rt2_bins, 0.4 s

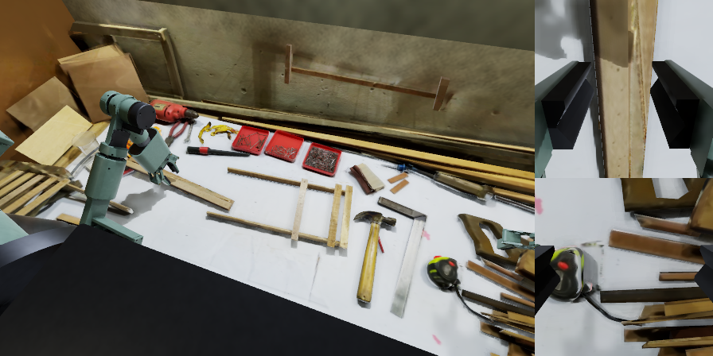R 493 -461 159, 24 0 -97, -5 -100 -2, 75. L 476 505 59, 14 1 -99, 99 -10 14, 37. Base. Head 20 54. Camera 103 21 744, 55 20 -81, 33 -94 -1

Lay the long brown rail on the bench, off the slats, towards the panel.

0 128 128 128 128 128 128 0 124 129 123 129 129 128 126 128 128 128 128 128
